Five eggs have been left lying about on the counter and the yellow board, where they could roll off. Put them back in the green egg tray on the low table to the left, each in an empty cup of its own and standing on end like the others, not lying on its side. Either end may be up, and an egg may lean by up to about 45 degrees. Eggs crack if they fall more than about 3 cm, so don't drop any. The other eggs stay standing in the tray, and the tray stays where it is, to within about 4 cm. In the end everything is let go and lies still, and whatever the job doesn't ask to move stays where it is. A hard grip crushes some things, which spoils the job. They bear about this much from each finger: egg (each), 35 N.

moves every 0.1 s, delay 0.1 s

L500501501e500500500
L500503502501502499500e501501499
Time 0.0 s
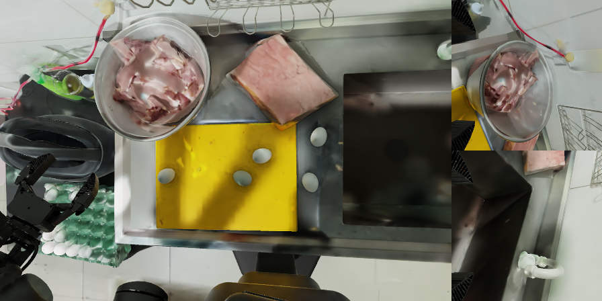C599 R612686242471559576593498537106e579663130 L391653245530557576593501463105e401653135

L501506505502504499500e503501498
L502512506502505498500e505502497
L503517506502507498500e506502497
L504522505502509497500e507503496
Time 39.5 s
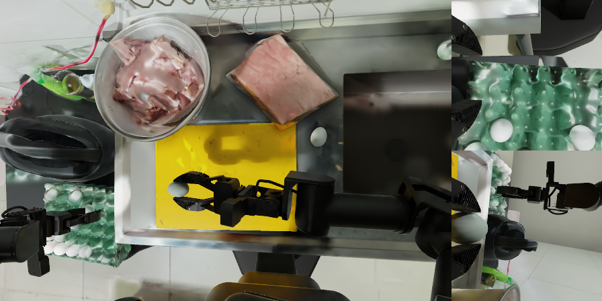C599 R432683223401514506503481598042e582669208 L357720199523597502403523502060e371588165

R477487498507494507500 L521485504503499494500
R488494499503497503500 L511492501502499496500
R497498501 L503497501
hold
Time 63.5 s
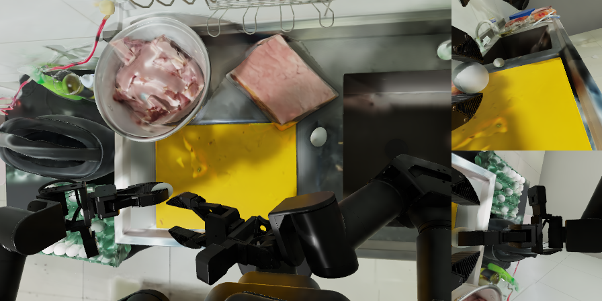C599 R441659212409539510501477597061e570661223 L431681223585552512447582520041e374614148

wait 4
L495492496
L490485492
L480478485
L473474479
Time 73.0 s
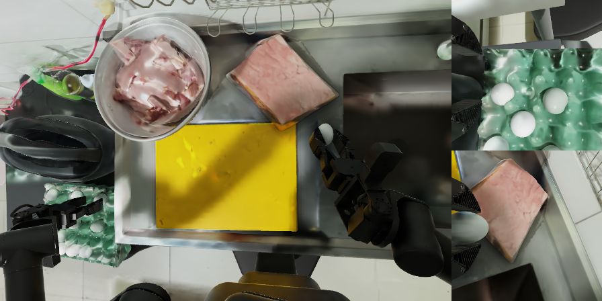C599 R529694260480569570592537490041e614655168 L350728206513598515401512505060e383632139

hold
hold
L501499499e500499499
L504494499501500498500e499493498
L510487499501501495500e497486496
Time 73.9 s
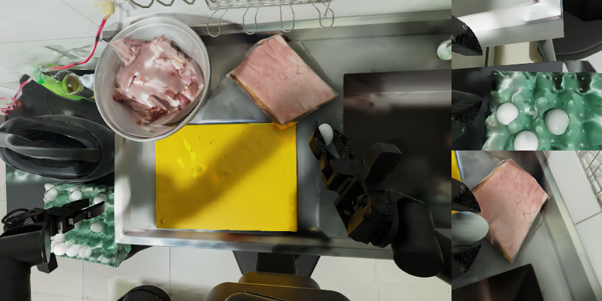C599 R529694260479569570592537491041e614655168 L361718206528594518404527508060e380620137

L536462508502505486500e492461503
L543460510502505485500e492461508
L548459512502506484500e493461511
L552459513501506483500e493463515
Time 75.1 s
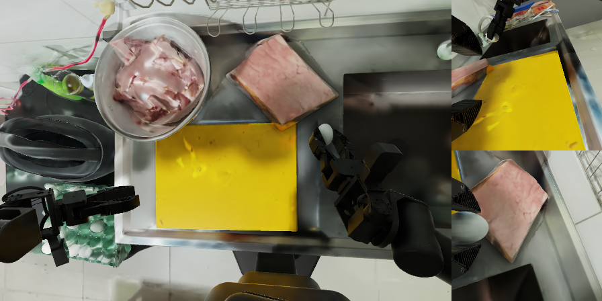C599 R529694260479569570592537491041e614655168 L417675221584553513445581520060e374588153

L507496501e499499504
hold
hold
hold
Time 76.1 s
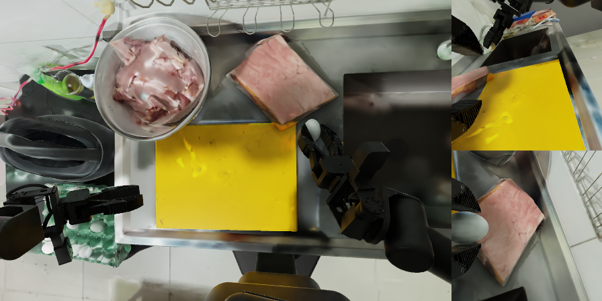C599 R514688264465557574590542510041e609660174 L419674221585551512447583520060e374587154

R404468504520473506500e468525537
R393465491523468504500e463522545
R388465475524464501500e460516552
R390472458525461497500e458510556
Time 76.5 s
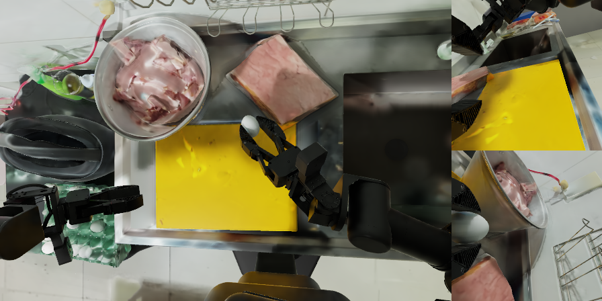C599 R472675261430531565572534561041e595668190 L419674221585551512447583520060e374587154

R398481446526460494500e457502557
R413495438525462490500e458494555
R431508438523465487500e460489551
R450517444521469486500e465485544
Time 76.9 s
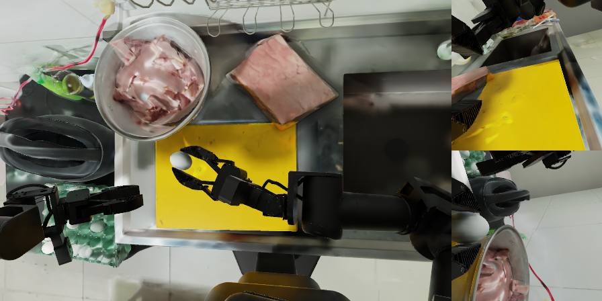C599 R436672236407525527528499596041e580668210 L419674221585551512447583520060e374587154

R467522456519476487500e472484535
R480521469515483490500e479486526
R490515482508489493500e487491516
R496507494503496497500e494496507
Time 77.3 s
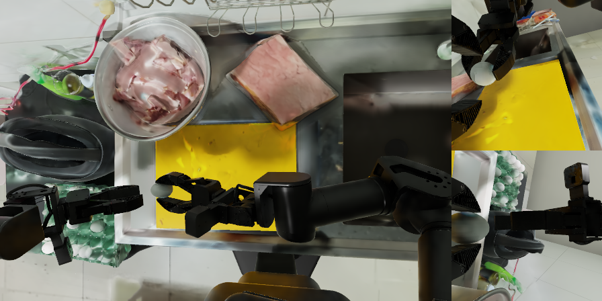C599 R427680222407535508499476597041e571663221 L419674221585551512447583520060e374587154

hold
hold
hold
hold
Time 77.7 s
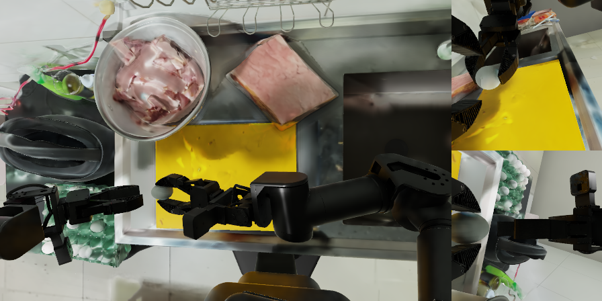C599 R426680222407535508499476597041e570662222 L419674221585551512447583520060e373588155

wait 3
L507506501e499502502
L524516504e496508507
L539522505e494512510
L534517502e495510509
L516507499e498504504
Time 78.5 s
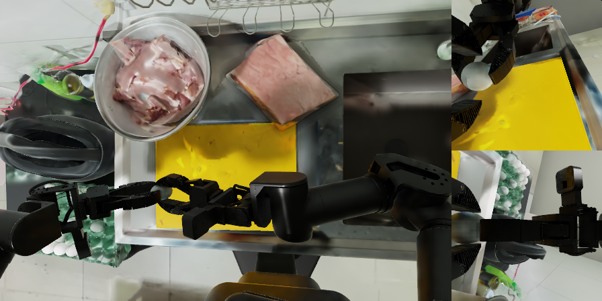C599 R426680222407535508499475597041e570662222 L431681223585551512447583520060e372590157

L502502499
hold
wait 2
L499501500500500501494
L499501500500500501494
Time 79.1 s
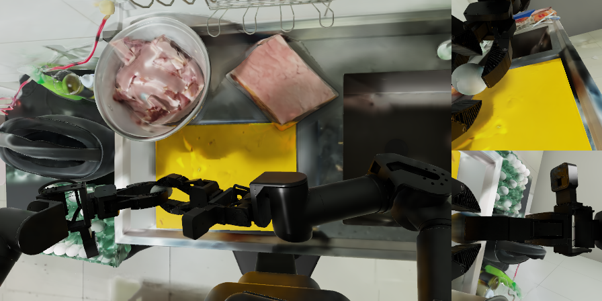C599 R426680222407535508499475597041e570662222 L431681223585551512447582520060e372591158

L500500500500500500488
L500500500500500500488
L500500500500500500488
L500500500500500500488
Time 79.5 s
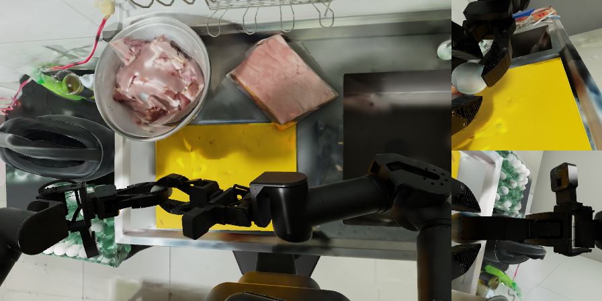C599 R426680222407535508499475597041e570662222 L431681223585551512447582520048e372591158

L500500500500500500488
L500500500500500500488
L501499500500500500488
L501499500500500500494
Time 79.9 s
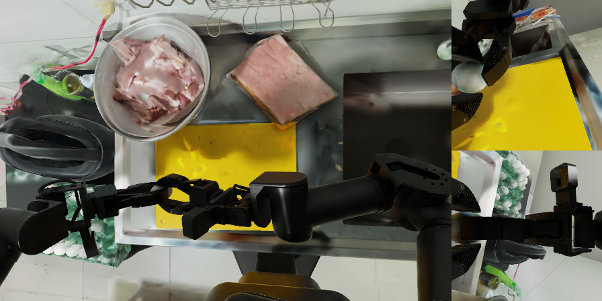C599 R426680222407535508499476597041e570662222 L431681223585552512447582520041e372591158

L501499500500500500494
L501499500500500500494
L501499500500500499504
hold
hold
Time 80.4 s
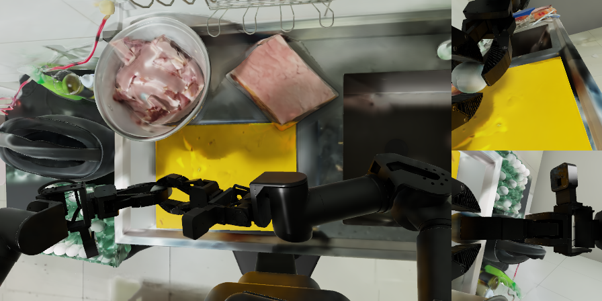C599 R426680222407535508499475597041e570662222 L431681223585552512447582520041e372591158

R500500500500500500521
R500500500500500500521
R500501500500500500516
R500501500500500500506 L498502500
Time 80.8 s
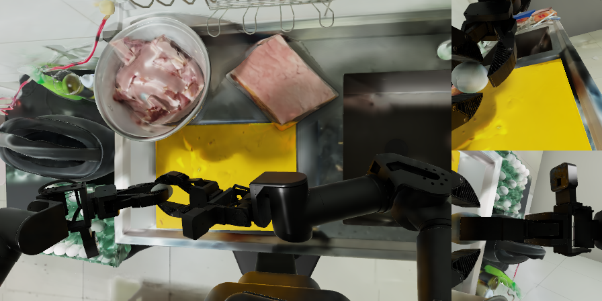C599 R426680223407535508499475597060e569662222 L432681223585551512448583520041e372591158

L498501500
hold
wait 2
R508494499
R516489498
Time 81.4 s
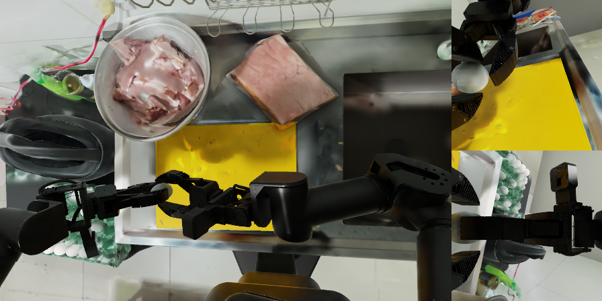C599 R427679222407535507499476597061e571662222 L431681223585551512448583520041e372591158

R524479499
R529471498
R531466500
R532466502
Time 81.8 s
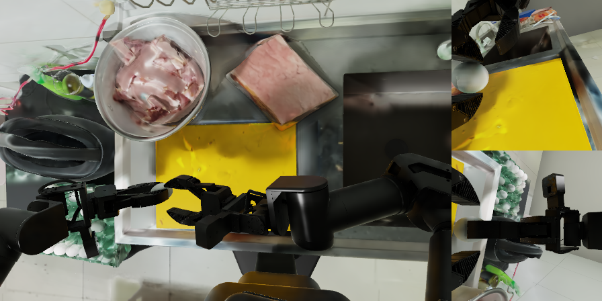C599 R438670220407535507498477597061e579659222 L431681223585551512448583520041e372591158

R535468504
R537470504
R532477504
R526482503
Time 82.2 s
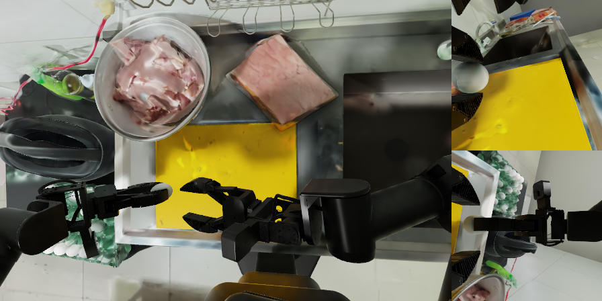C599 R451658220407535507499476597061e590654222 L431681223585551512447583520041e372591158

R515491502
R505497503
hold
hold
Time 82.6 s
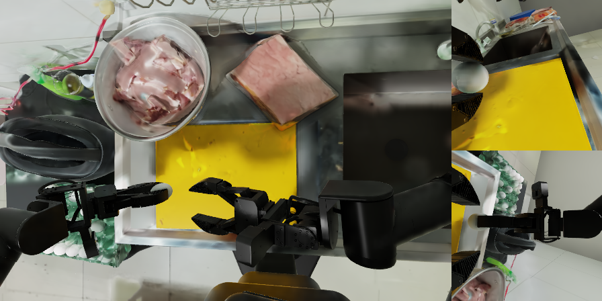C599 R455656220407535508499476597061e594652221 L431681223585551512447583520041e372591157

L498502499500500501500e500499498
L490506496501500504500e502499495
L480511493501500508500e503498489
L470514489502500511500e505498484
L461517486502500514500e507498479
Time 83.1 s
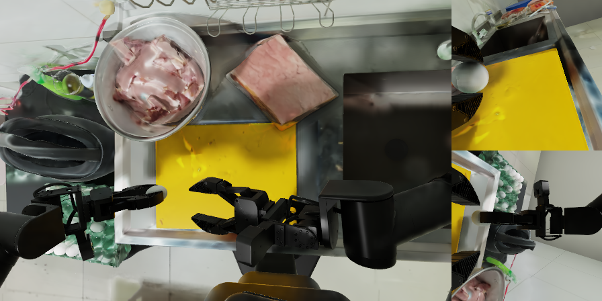C599 R455656221407535508499475597061e594652221 L423685220579560513439576522041e373590153

L454520482502500516500e509499474
L447521479502499518500e511502471
L443522474502498519500e514504467
L440522471502497520500e516507465
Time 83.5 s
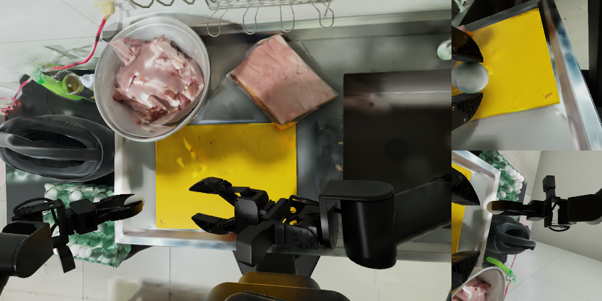C599 R455656221407535508499475597061e594652221 L400694210560579514421556524041e378591142

L441522467501496520500e518511465
L443521465500496519500e520516465
L448522463499496517500e521520467
L454522462499495516500e522523468
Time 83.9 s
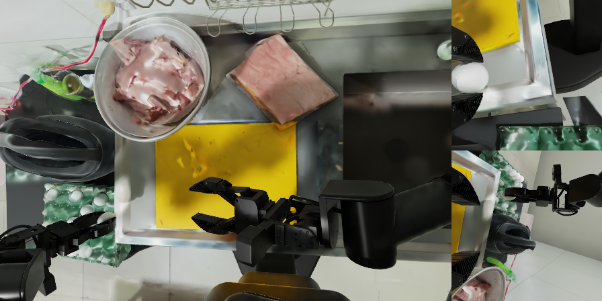C599 R455656221407535508499475597061e594652221 L375704195533593516407530520041e386596128

L460523461498494515500e524525470
L467523462498494514500e524527474
L475523466498495512500e524528477
L482523470498495509500e523528481
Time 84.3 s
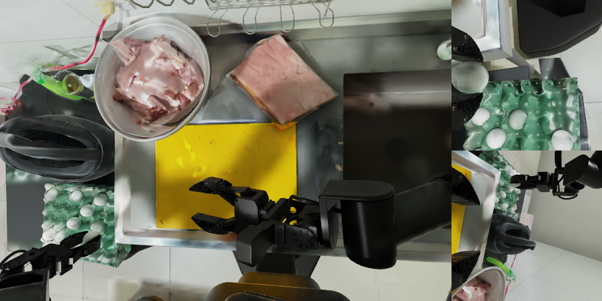C599 R455656221407535508499475597061e594652221 L358713178510599513401509512041e396606117

L489522476499496507500e521526486
L493519479499496507500e519523488
L497516484499497505500e516519492
L499513491499498503500e511515495
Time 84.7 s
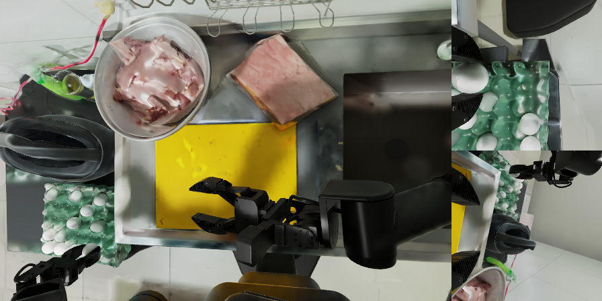C599 R455656221407535508499475597061e594652221 L354720168499599511400499506041e403615112

L500508496e506510498
L501503499e503504499
hold
hold
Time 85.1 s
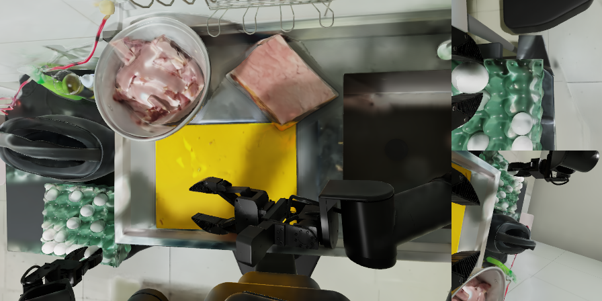C599 R455656221407535508499475597061e594652221 L354722167498599510400498505041e405618111

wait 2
L500509501e500505501
L499528501501500500500e498516505
L499550501502499499500e496527510
L503561500e494532513
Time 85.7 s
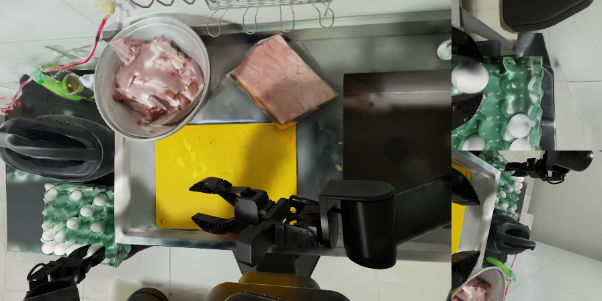C599 R455656221407535508499475597061e594652221 L353730167498599512400497505041e405622112

L505557500500501499500e495530514
L505538501e496520511
L503516502e498509505
L500504502
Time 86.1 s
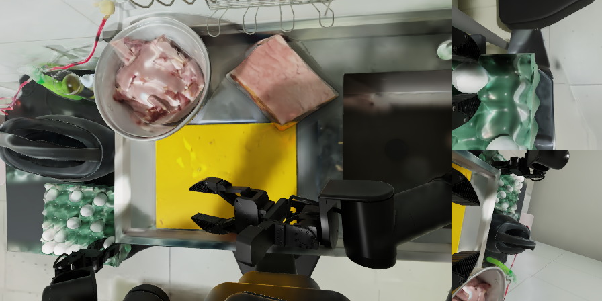C599 R455656221407535508499475597061e594652221 L355749166499599512400499505041e403632116

hold
hold
hold
L499499501500500500521
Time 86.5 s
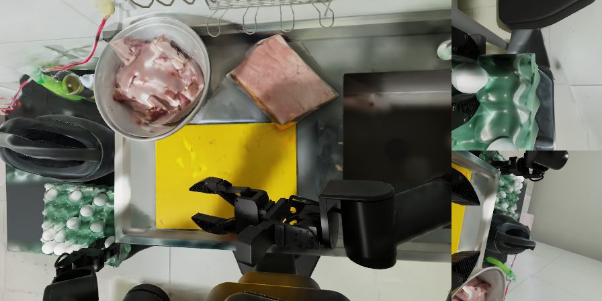C599 R455656221407535508499475597061e594652221 L355749167499599512400499506041e403632117

L499500500500500500521
L499500500500500500517
L500500500500500500507
hold
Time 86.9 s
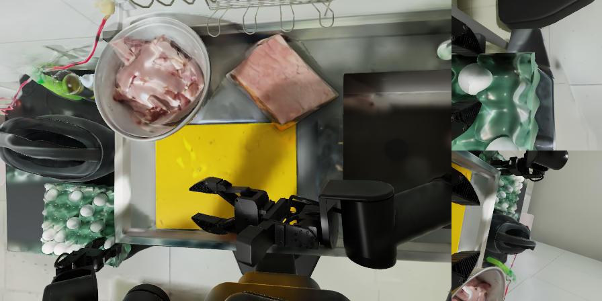C599 R455656221407535508499475597061e594652221 L355749167499599512400499506060e403632117

hold
hold
hold
L500490500
L500481500
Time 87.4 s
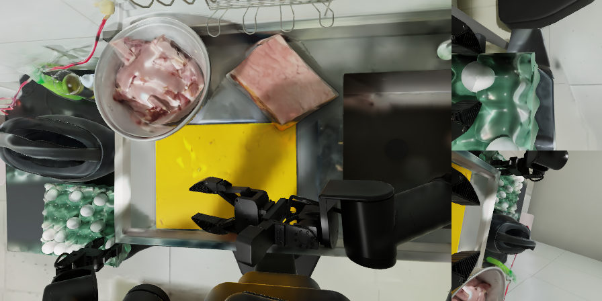C599 R455656221407535508499475597061e594652221 L355748167499599512400499506061e403630116

L499468498
L500460497e496464491
L498455498e496460491
L497454496
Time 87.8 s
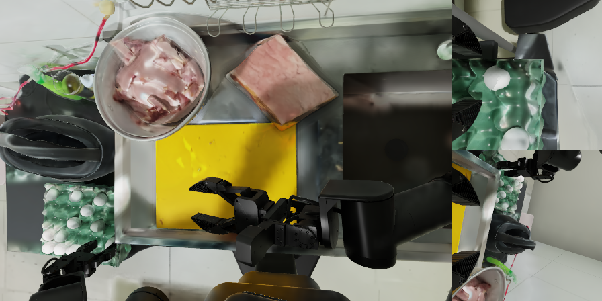C599 R455656221407535508499475597061e594652221 L355733168500599513400499505061e403621113

L499455497
L499455497
L498462498
L498469498
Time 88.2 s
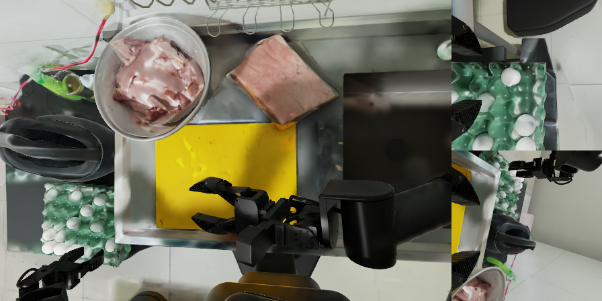C599 R455656221407535508499475597061e594652221 L355715167499599512400499506061e405611110

L499484498
L499495498
L501499498
L501499498
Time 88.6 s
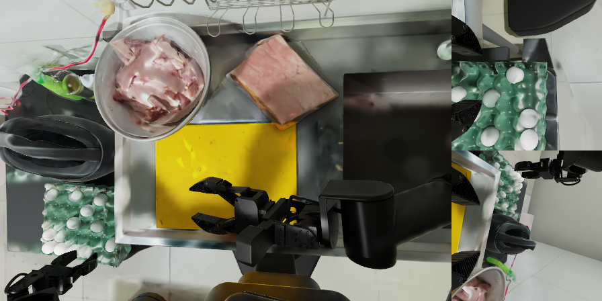C599 R455656221407535508499475597061e594652221 L355711167499599512400498506061e406608110

L500500498
L500500498
hold
hold
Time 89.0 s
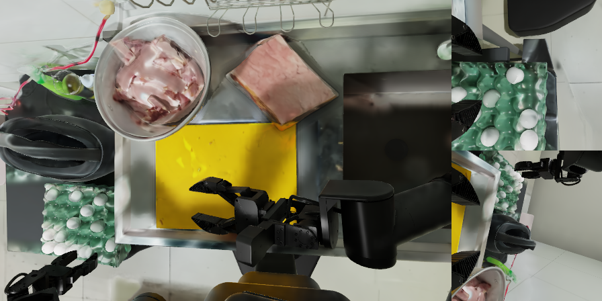C599 R455656221407535508499475597061e594652221 L355711167499599512400498506061e406608110

hold
hold
hold
hold
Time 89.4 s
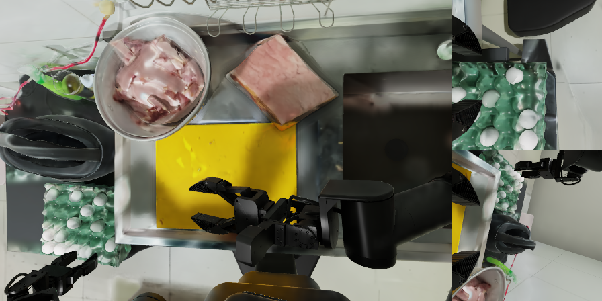C599 R455656221407535508499475597061e594652221 L355711167499599512400499506061e406608110

hold
hold
hold
hold
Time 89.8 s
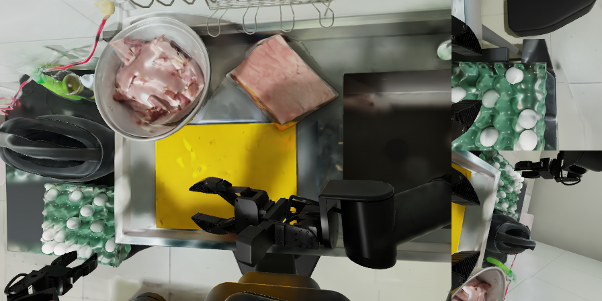C599 R455656221407535508499475597061e594652221 L355711167499599512400499506061e406608110

done
